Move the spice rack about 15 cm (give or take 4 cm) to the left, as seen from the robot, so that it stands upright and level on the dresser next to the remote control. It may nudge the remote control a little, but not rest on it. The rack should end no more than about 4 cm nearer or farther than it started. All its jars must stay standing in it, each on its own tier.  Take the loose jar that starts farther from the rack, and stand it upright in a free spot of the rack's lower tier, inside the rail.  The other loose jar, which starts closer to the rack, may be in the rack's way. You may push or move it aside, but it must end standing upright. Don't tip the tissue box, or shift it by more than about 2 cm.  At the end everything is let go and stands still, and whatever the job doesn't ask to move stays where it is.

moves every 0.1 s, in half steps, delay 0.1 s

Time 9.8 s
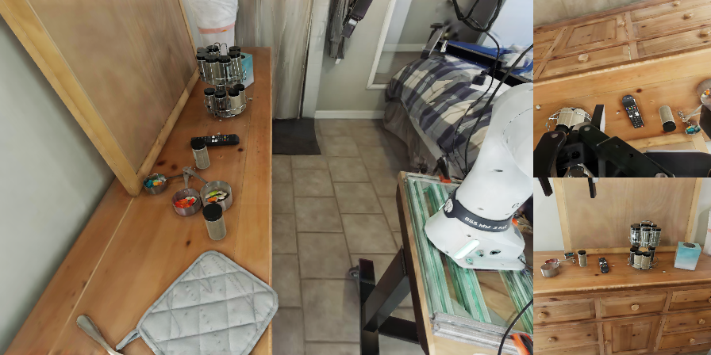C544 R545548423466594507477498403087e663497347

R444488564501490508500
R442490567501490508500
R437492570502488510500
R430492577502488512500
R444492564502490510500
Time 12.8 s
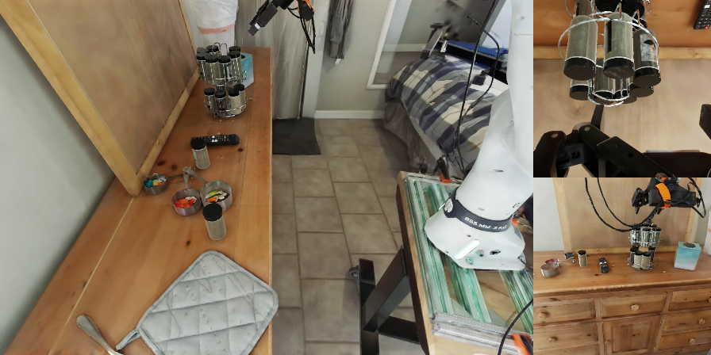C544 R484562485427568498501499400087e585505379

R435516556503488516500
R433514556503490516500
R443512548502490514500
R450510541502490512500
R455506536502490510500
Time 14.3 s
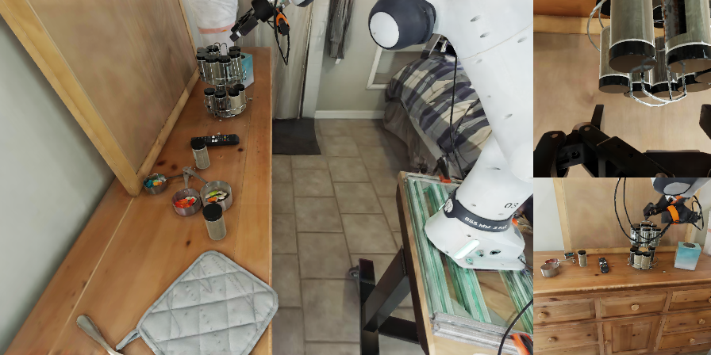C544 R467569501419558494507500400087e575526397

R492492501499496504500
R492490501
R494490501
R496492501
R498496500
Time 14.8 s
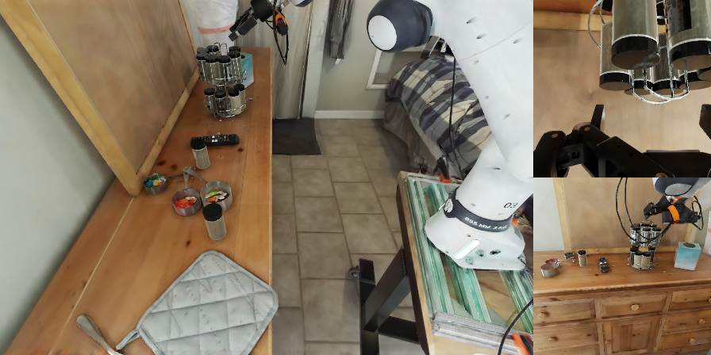C544 R466569501418557493509500400087e575528399

hold
hold
hold
hold
hold
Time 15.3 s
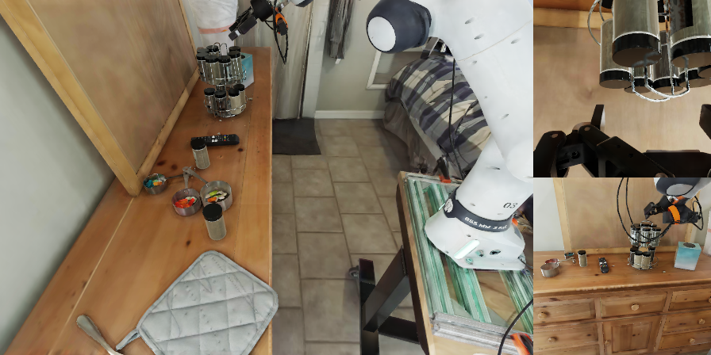C544 R465568501417556492509500400087e575529400

hold
R490510491
R481518485
R470528477
R464534478
R464534482
R472526489
R477522496504504499500
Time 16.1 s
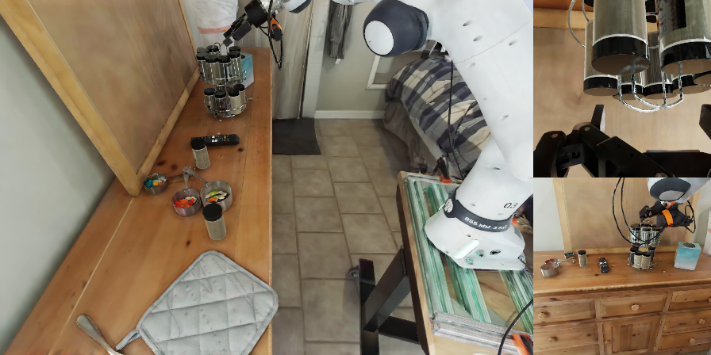C544 R460573496418556490511498401087e573530399

R482516501504504499500
R482514503504504501500
R483512505504506501500
R483512505504506501500
R481512505504504499500
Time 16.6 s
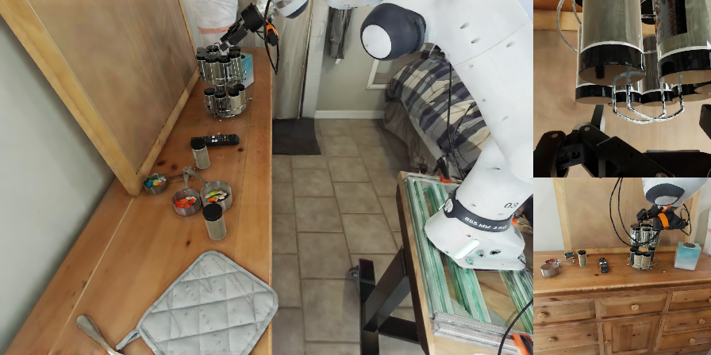C544 R457576495418556490511498401087e572532398

R481512505506504499500
R483508507506504499500
R487506508504504499500
R491504508
R493502509504506499500
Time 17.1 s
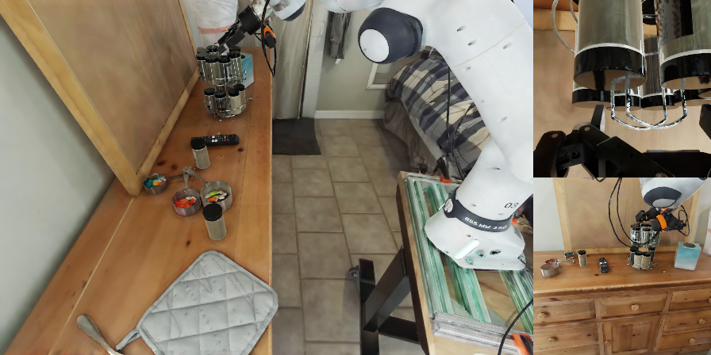C544 R455577495418556490512498401087e571533399

R495500509504506499500
R495500509502506500500
R495502505
R496502503
hold
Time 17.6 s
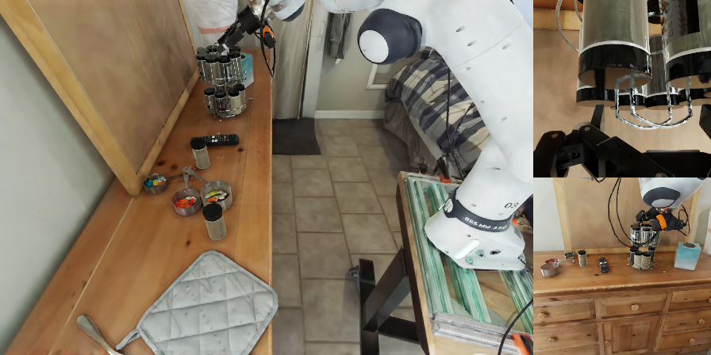C544 R455577496417556492509499400087e571533399

hold
hold
hold
hold
R502500500500500500460
R502500500500500500460
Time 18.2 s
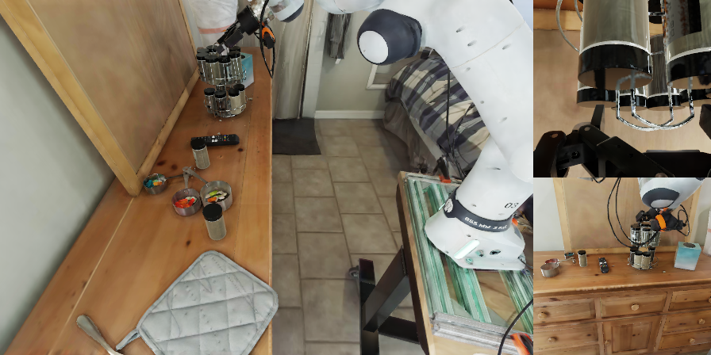C544 R454577496417556492509499400086e571534398

R502502500500500500460
R502502500500498500460
R502502500500500500460
R500502500500500500460
R502492500500500500460
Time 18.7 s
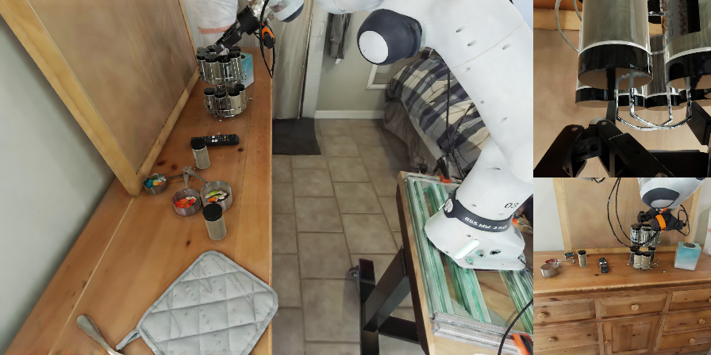C544 R454577496417556492509499400067e571534398

R502484500
R502468500
R502452500
R501436494500504500490
R498422488500508500490
R494422477500516502490
R490422463501522504490
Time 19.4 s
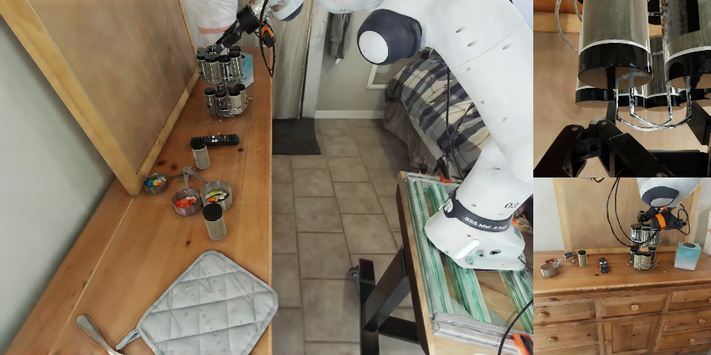C544 R454577496419558494507499400067e570533397

R489424449501528506490
R491426439499530508490
R499426433497530509490
R505428432497530509490
R509428436497530509490
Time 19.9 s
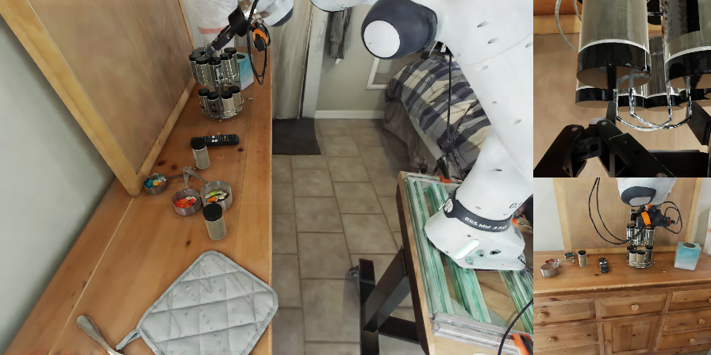C544 R449577490420559509490502401067e567526387

R512428439497532509490
R512430441497530509490
R511430443497530509490
R509430444497530509490
R509428446499530508490
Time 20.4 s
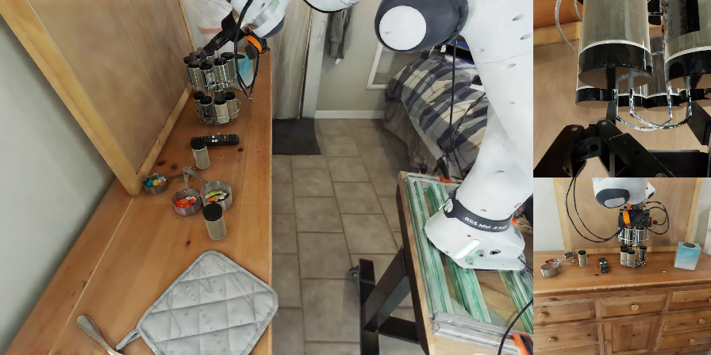C544 R447577481423559525470501405067e566520375

R507428448499530508490
R507428448501530508490
R506428452501530508490
R507428456501528508490
R506428462501526508490
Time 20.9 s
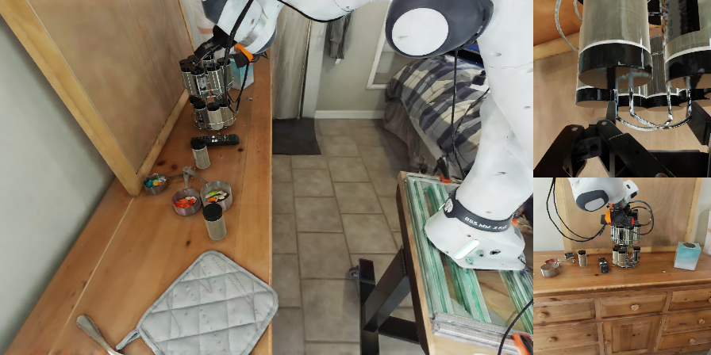C544 R445577472430559540452501412067e564518364

R505430471502524510490
R505440483504520510490
R505450491505516507490
R506458501505510507490
R506460509507508507490
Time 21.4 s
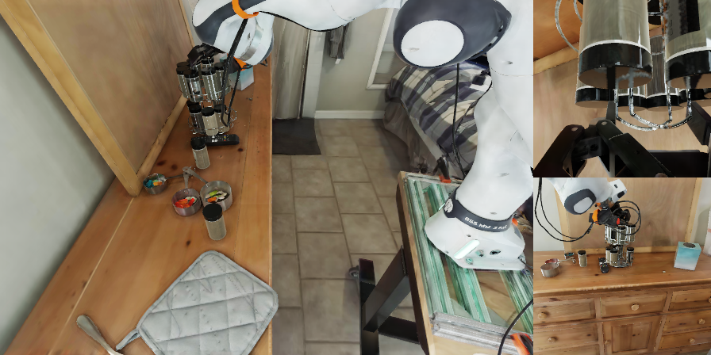C544 R445577465434559547442500419067e563518357

R506466511505504507490
R506472511505504505490
R506476509505502505490
R506482509503502506490
R506484509503502506490
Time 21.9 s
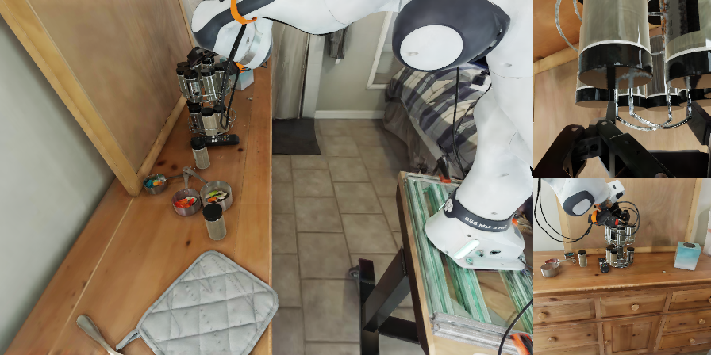C544 R445577465435558549440500420067e562518356

R505490507
R505496505
R505500505
R505500505
R505500503
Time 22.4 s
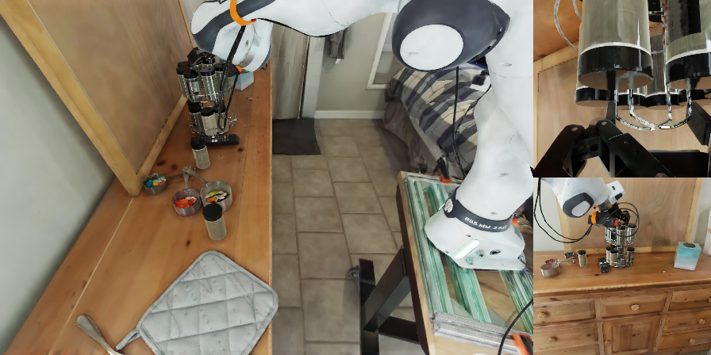C544 R445577466435556551438500422067e562519356

R505500503
R505500503
R505500503
R505500503
R505500503
R505500503
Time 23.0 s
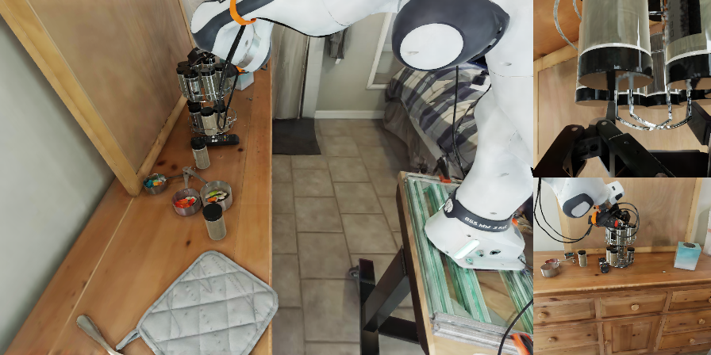C544 R445577466435556551438499421067e562519357

R505500503
R504500501
R504500501
hold
hold
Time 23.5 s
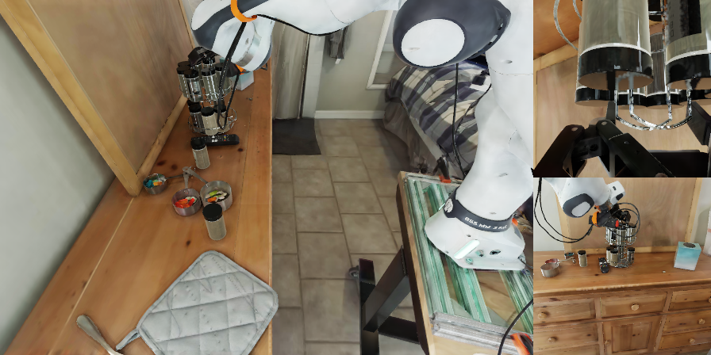C544 R445577466434556550439499421067e562518357

hold
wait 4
R502500498500498498520
R502500498500498498520
R502500498500500500520
R501500496498500500514
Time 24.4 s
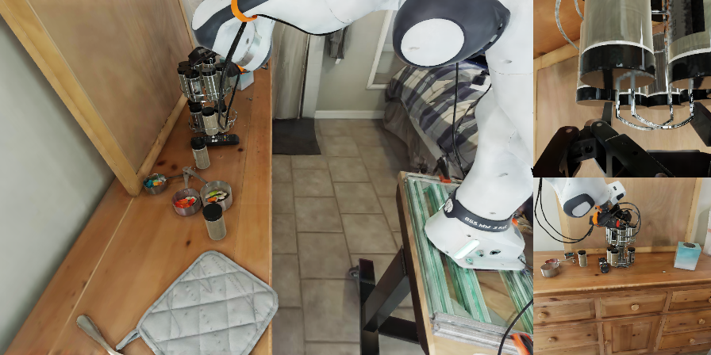C544 R446577467434556551439501420077e563518357

R507488483498502500506
R516478473498502502500
R538460451
R560446433496500501500
R569448417496494499500
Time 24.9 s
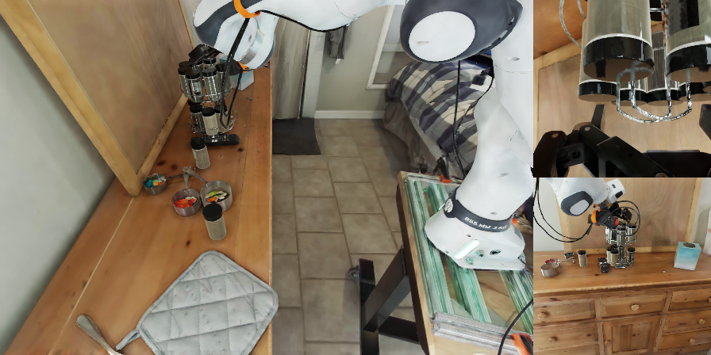C544 R448575465434556551439501420087e565515356

R571458405493488497500
R569470403493484497500
R560490400493476493500
R549502398492470491500
R539508408494470491500
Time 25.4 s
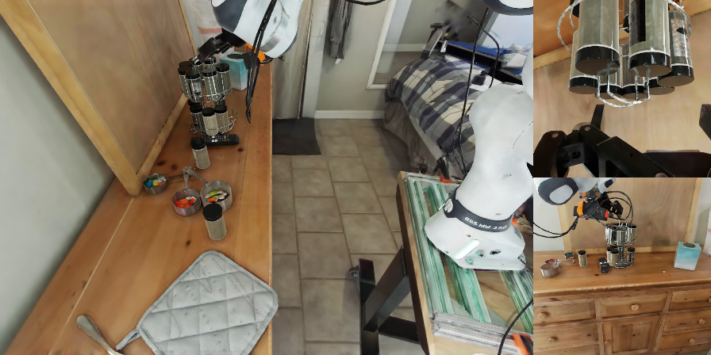C544 R458569450432559543447500415087e580502352

R530512404494466491500
R526516402494464491500
R520512415494468491500
R520512413494466491500
R519514411496464490500
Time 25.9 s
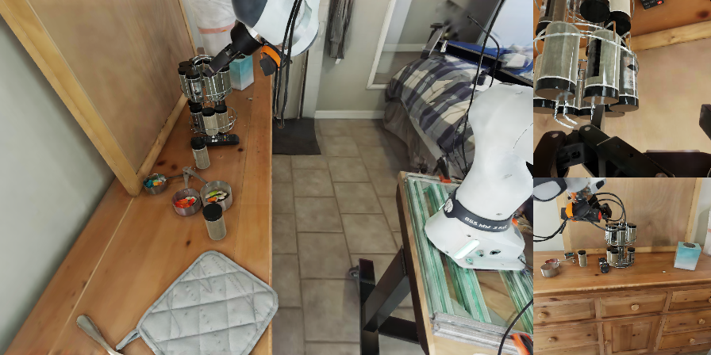C544 R462573433429566526466500406087e592495354

R519512422497468492500
R521516419497468494500
R520518417497466494500
R520518426499470494500
R519522424499470496500
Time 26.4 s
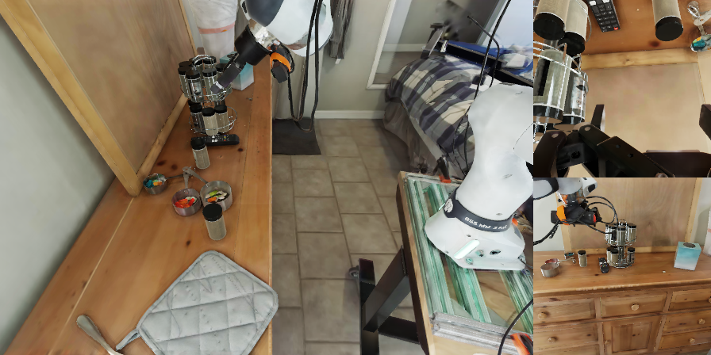C544 R465578417429570508488500401087e599492356

R519524424500468498500
R518524428500470498500
R518526426500470500500
R518528426498468500500
R516528428498470500500
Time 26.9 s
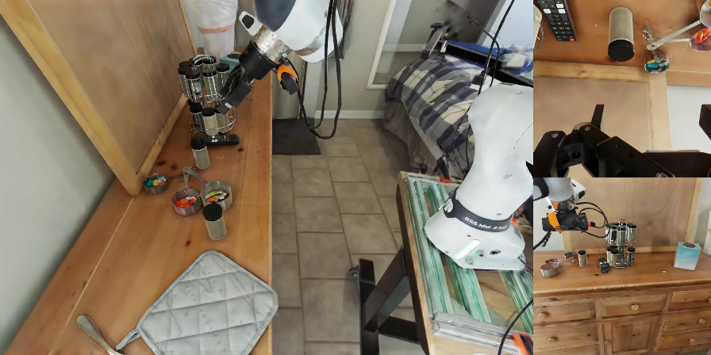C544 R468584401431572492511500401087e604491356

R514532431498470502500
R514532429499470504500
R513534433499472504500
R515536433499472504500
R514538431499472504500
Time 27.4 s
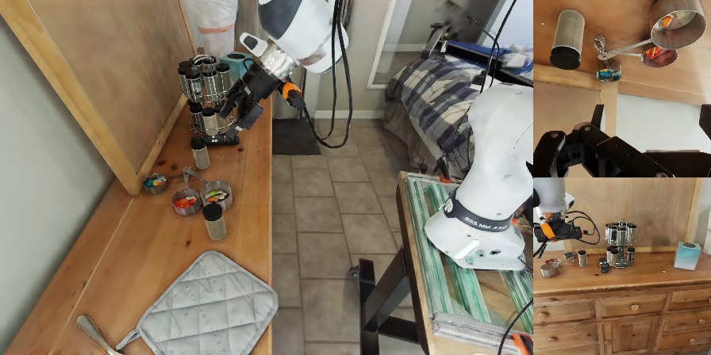C544 R472592385434572476534500406087e605491356

R513536435499472504500
R511540433499472504500
R509542436499472504500
R508546440498474502500
R506550442498476502500
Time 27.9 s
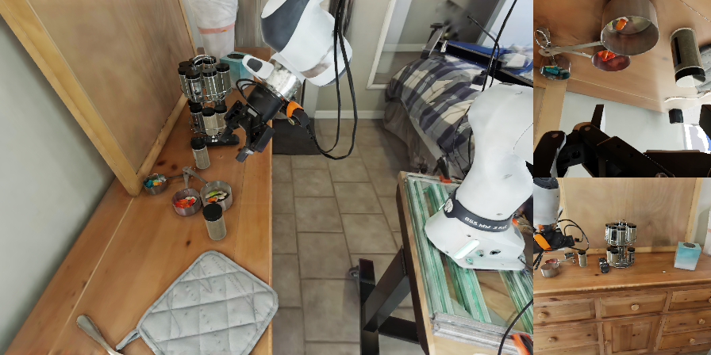C544 R476598369439569460555500416087e605491355

R503552449498478502500
R501550457498480502500
R496544474500486500500
R493538483500490500500
R490534490500494498500
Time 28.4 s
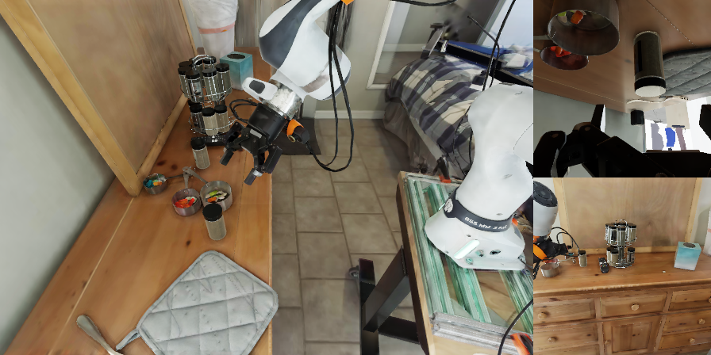C544 R479605356446566448569500428087e602492354

R491530493500496498500
R489528498500498498500
R488526500500498498500
R487524506
R487524506502500498500
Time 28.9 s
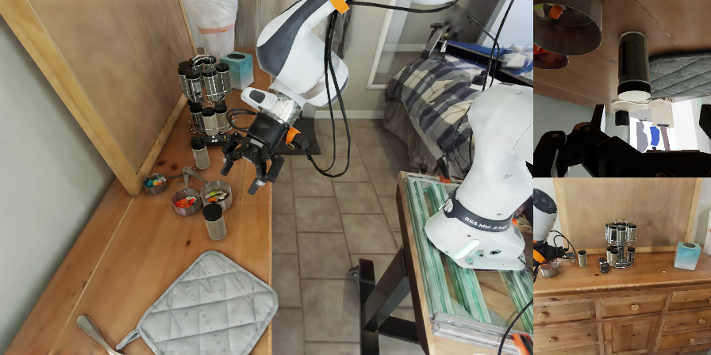C544 R480608351449565444574500433087e599492353

R485524507
R485524507502500498500
R486522511
R484518515
R483516519499506496500
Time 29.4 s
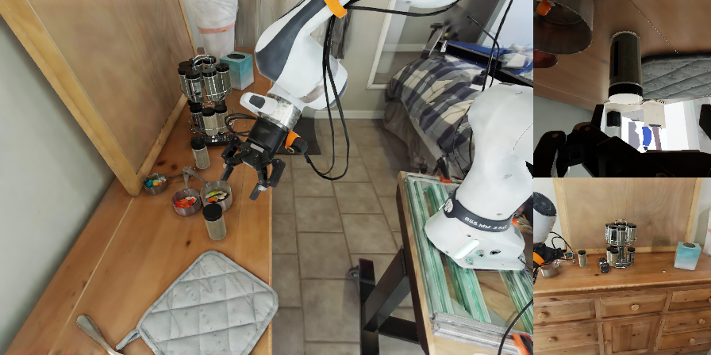C544 R481609349451565442577501436087e598493352

R481514521499508496500
R481514521501508496500
R482514523501508496500
R481514521502508498500
R485510517502506498500
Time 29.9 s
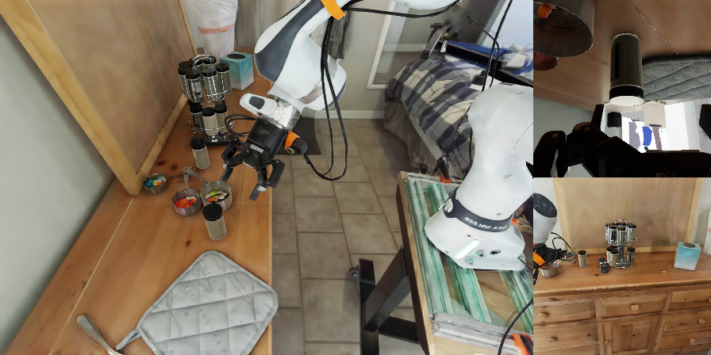C544 R480610350451565442576500435087e597493352

R488506510
R493502505
hold
hold
R504498499
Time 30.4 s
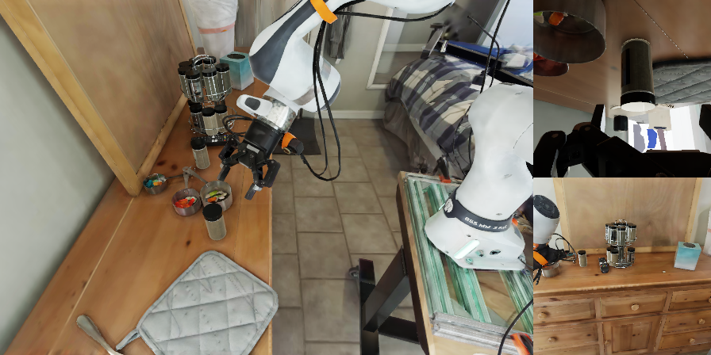C544 R478611351450566444575500434087e595494351

R504498499
R504498499
R504498499
R504498499
R504498499
R504498499
R504498499
R504498497
R504498497
R504498497
R504498497
R504498497
R497508492500500500481
R487520486500500500481
R474538476500500500484
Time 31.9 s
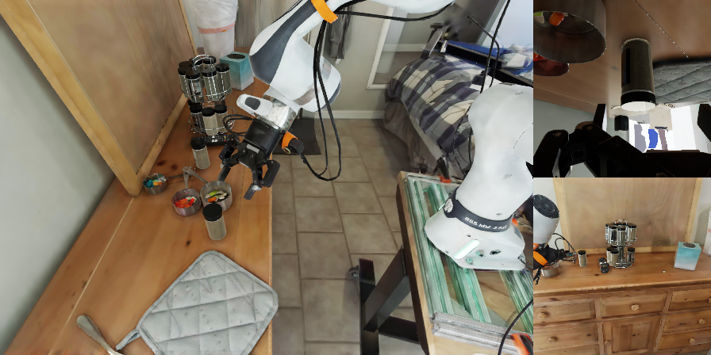C544 R478611351450566444575500434080e594494351

R461554472500500500493
R460556480
R455560483
R453554488
R453550488
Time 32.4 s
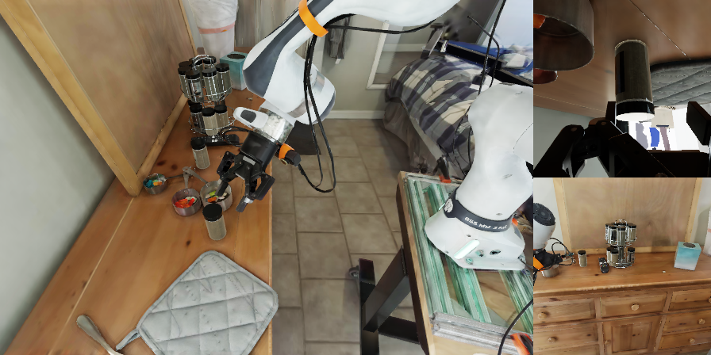C544 R475617346450565443574498433068e590496349

R460540491505496503500
R462536492
R464532494
R466532494
R468532493
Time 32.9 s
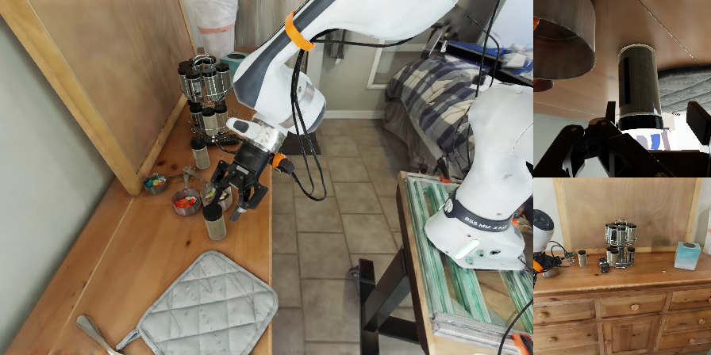C544 R472621344450565443574498433068e585499347

R473530495
R473530495
R473528495
R473526497
R475522498
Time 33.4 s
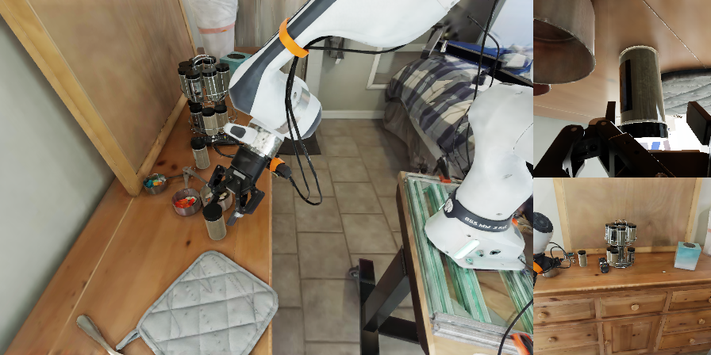C544 R470623342450565443574498433068e583500345

R478520500
R480518501
R482518501
R482518501
R484518503
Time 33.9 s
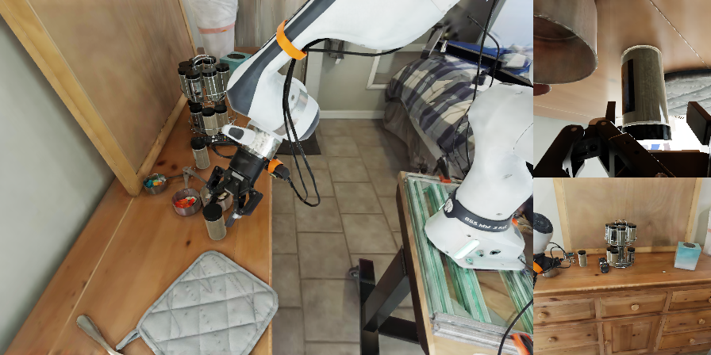C544 R469624342450565443574499433068e581501345

R488514502
R492508501
hold
R500496502
R502492502
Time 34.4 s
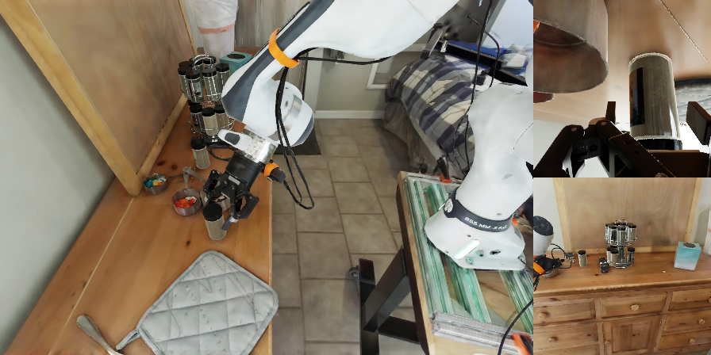C544 R467627342450566444575501434068e579503344

R504494501
R506494497
R505494495
R505494495
R506494497
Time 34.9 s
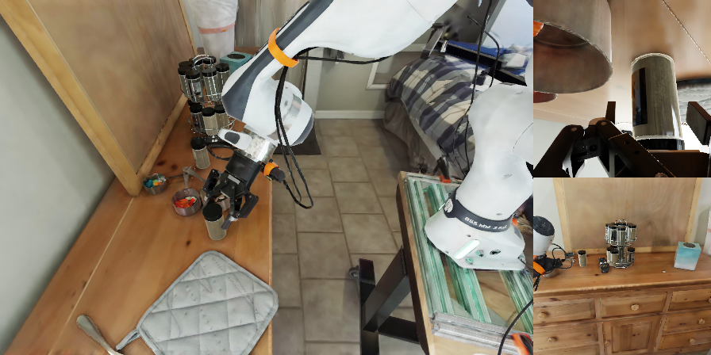C544 R467626342450566444575500434068e578503344

R506494497
R504494499
R504494499
R506496499
R506498499
R506500499
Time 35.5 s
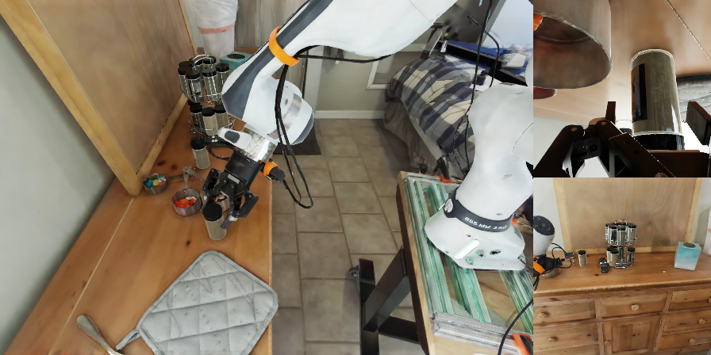C544 R467626342450565444575500434068e579503344

R506502499
R504502499
hold
hold
hold
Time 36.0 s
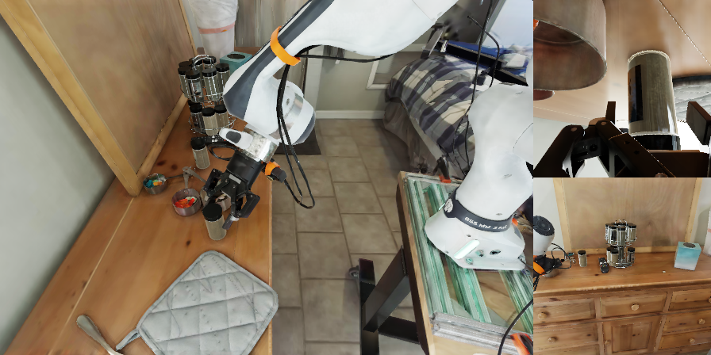C544 R467626342450565443575500434068e579502345

hold
R498500500500500500460
R498500500500500500460
R498500500500500500460
R498502500500500500460
R498502500500500500460
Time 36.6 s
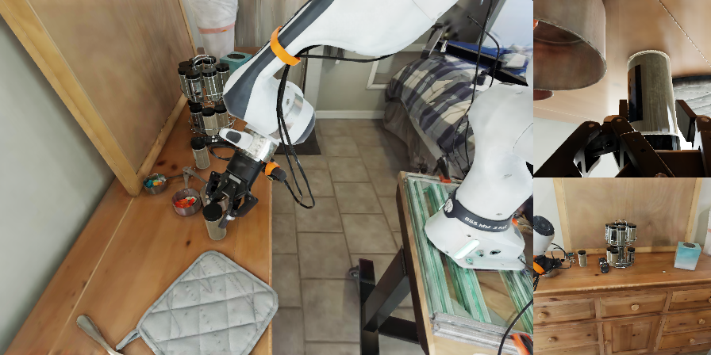C544 R467626342450565443575500434045e579502345

R498502500500500500460
R498484500500500500460
R500468500500500500460
R500430500
R500400502
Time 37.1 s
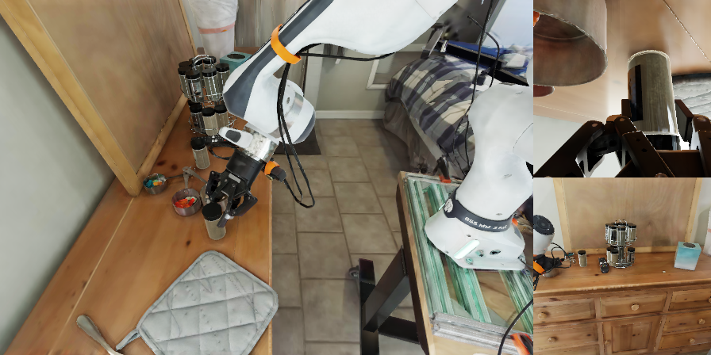C544 R467624342450565443575501434043e581502345

R507376519500506498490
R515368538500510498490
R527402564498514498490
R538440581496516499490
R544476592496518499490
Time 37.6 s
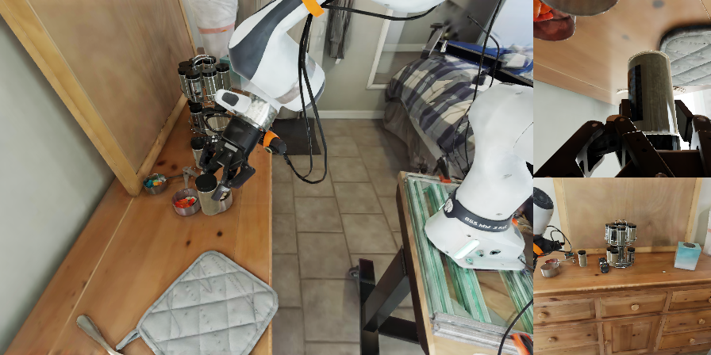C544 R467604347448564443574502433043e592495350

R537496571497514496490
R534504567498512498490
R530502570498510500490
R532500580496512501490
R526498569496510503490
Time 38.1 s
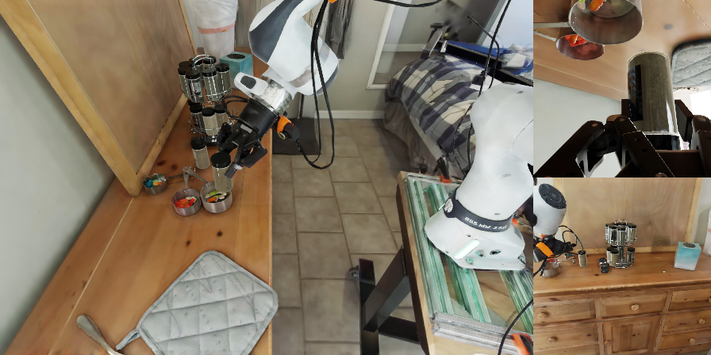C544 R473603362442563448568500426043e597493354

R526494571496510503490
R527494573497510505490
R528494580495512505490
R524494567495510505490
R520494572495510505490
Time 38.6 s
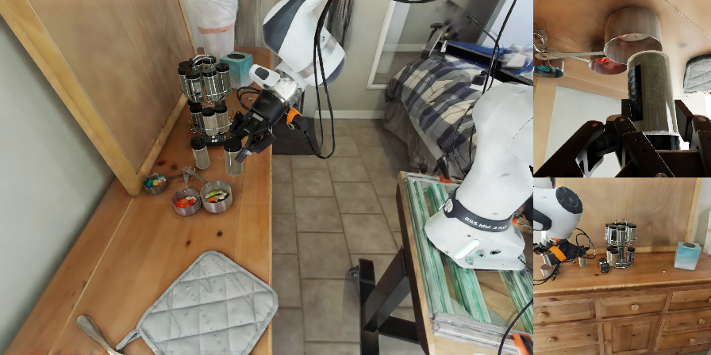C544 R478603377438561451562500422043e599493357

R517494576495512505490
R517494584495514507490
R510496569497512505490
R509498576497512505490
R506502580497512505490
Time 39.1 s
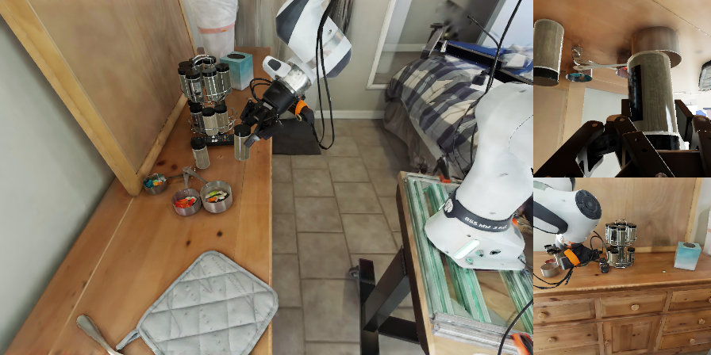C544 R483602391433559454556500417043e600493360

R503504591497512505490
R497506580497510505490
R493508587499510504490
R487508591498512502490
R485510602498512502490
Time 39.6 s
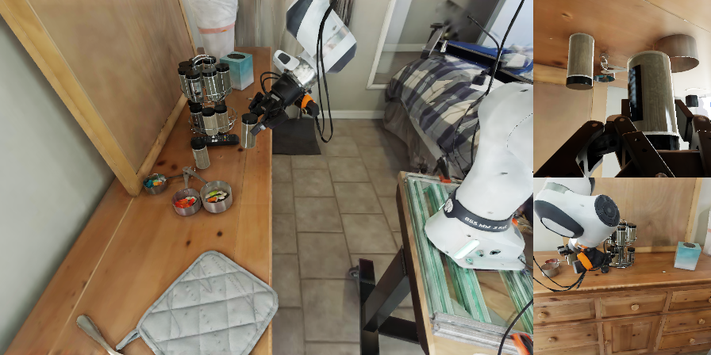C544 R486602404428555458551500414043e599494363

R485510588498510502490
R483510592500510502490
R484510596500512502490
R481510605501512504490
R483510588500510502490
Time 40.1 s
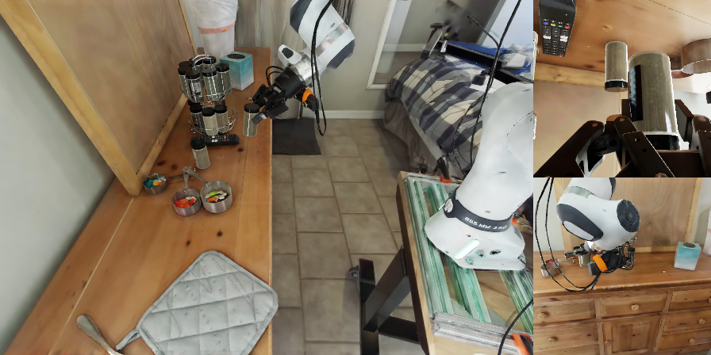C544 R487602419424553462544499410043e594496366

R483512592500510502490
R482512594500510502490
R479512605498512502490
R481512589500510502490
R479514593498510502490
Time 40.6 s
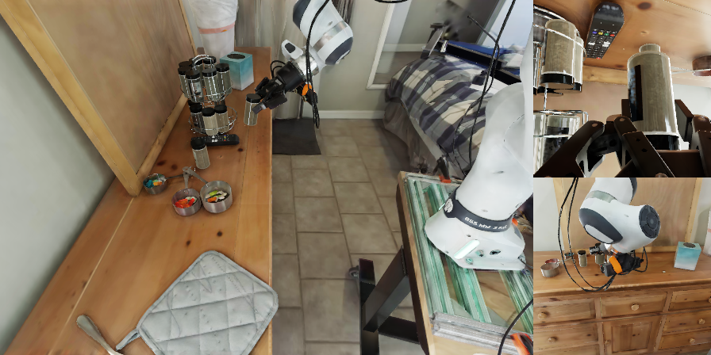C544 R487602435420550468537500407043e589500371

R478514595498510502490
R475512604498512502490
R476514587498508500490
R474514588498510500490
R472514586496510501490
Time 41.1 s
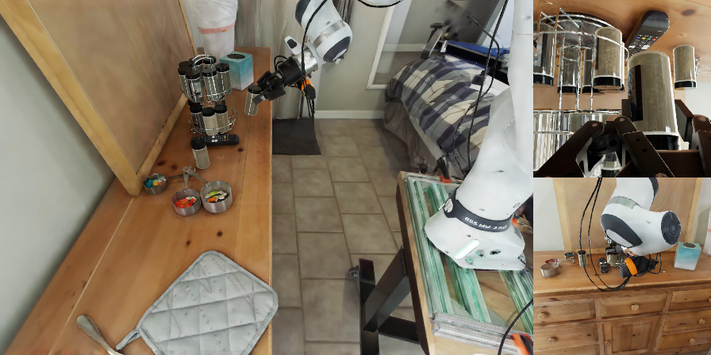C544 R487602451416547473531501405043e584505376

R472514584496510501490
R473514570496508499490
R474514559496506499490
R474514551496506499490
R473512545496504499490
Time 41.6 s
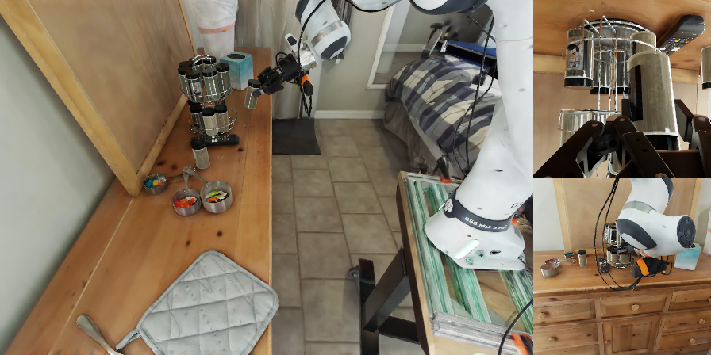C544 R486602463414546478526502403043e580509381

R474512539496504499490
R476512535496504499490
R476512528496502499490
R478510524496502499490
R478510524494502499490
